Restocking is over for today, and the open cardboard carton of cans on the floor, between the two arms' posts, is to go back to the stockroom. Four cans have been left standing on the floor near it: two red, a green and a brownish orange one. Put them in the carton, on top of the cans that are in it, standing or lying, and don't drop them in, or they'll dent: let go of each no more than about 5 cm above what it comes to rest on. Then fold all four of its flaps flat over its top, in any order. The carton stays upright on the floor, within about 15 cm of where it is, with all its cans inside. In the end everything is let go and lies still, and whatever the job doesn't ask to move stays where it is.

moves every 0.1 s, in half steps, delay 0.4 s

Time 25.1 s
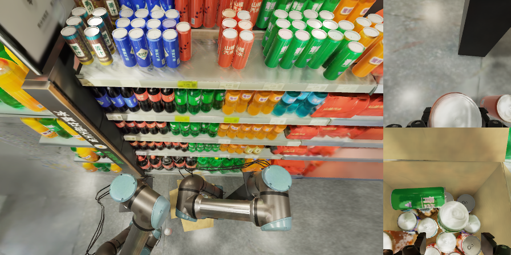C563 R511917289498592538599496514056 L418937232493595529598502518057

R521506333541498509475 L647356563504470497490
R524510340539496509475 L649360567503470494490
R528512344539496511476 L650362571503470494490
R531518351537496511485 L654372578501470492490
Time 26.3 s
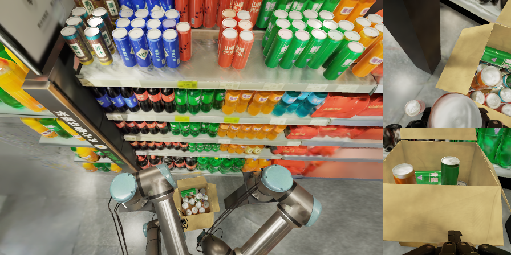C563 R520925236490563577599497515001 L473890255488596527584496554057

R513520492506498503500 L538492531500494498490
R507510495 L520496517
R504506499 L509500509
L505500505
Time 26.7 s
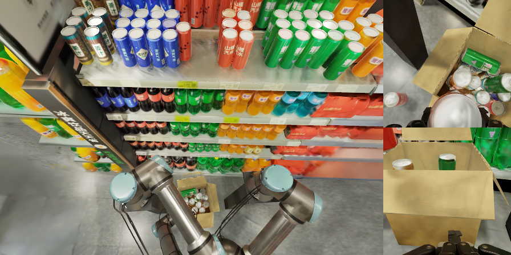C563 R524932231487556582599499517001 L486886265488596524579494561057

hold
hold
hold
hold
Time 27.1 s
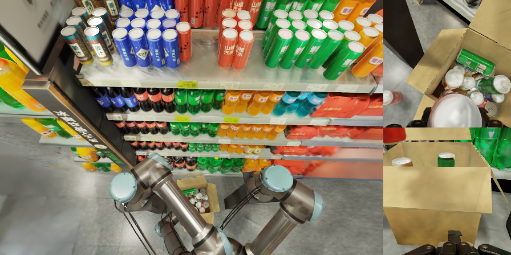C563 R525933231486555583599500517001 L488885267488596524578494562057

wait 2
L501502508500490500490
L502504518498482500490
L505508537498464502490
L509512554498450502490
L513516574498434502490
L515520591496420501490
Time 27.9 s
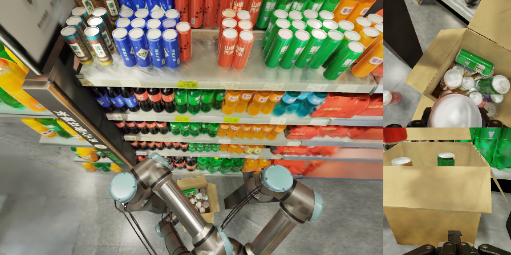C563 R525933231486555583599500517001 L489886267488596524577493563057

L515522603496410501490
L515524609496404503490
L515526609494406503490
L515528605494410503490
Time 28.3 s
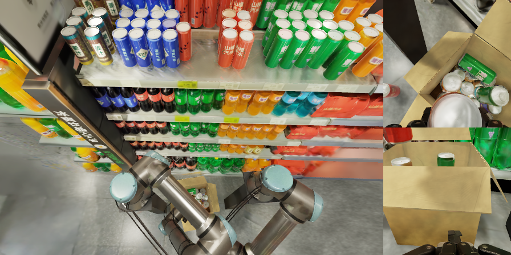C563 R526933231486555583599500517001 L491887274483597520561494579057

L513536588494422503490
L509542572494432501490
L504572549494452501490
L500600530496466501490
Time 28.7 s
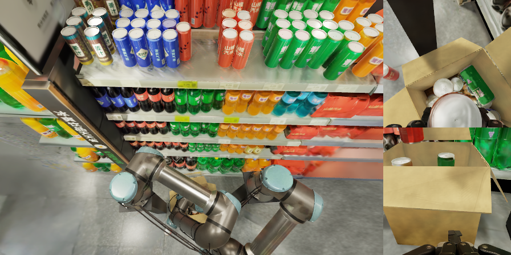C563 R525933231486555583599500517001 L493890287476597510527497596057

L498630518498480502490
L495650509498490502490
L495654505
L494652503
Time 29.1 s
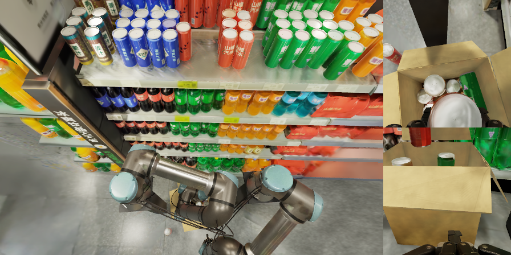C563 R525933231486555583599500517001 L495896294475597501501499600057

L494640501
L494628501
L494608501
L494592501
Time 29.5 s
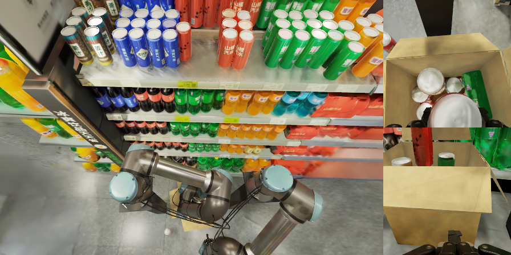C563 R525933231486555583599500517001 L495914295474597499497500600057

L492574501
L492560501
L492548501
L494538501
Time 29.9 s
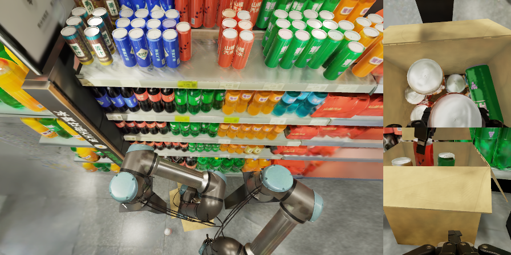C563 R525933231486555583599500517001 L495928296474597499497500600057

L494526501500500500514
L494516501500500500512
L494510501500500500512
L494506501500500500512
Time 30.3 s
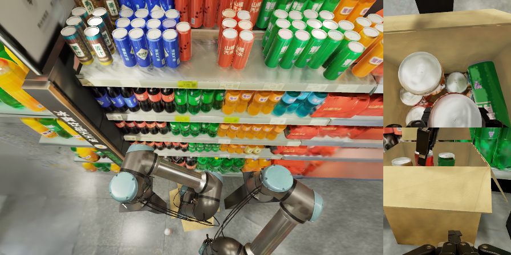C563 R525933231486555583599500517001 L495935296474597499497500600057

L494504501500500500509
L496504501
L496484500
L498464500
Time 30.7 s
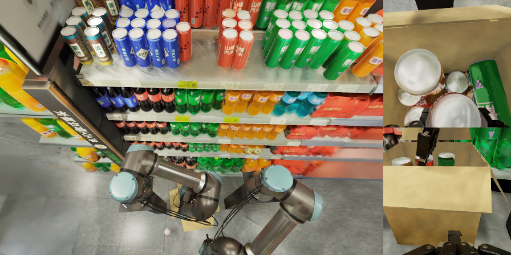C563 R525933231486555583599500517001 L495937296475597499497500600070

L498428500
L504398499
L502382486502506502500
L497372473501512504500
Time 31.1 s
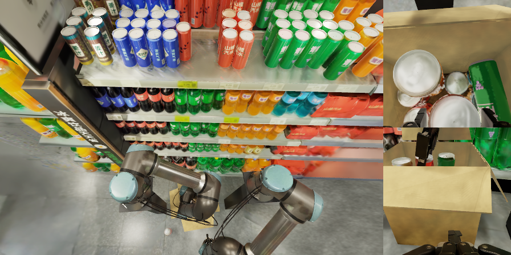C563 R525933231486555583599500517001 L494937296474597499497500600070

L487374440505528509500
L479376409507540511500
L468388373508556515505
L457398347510568517505
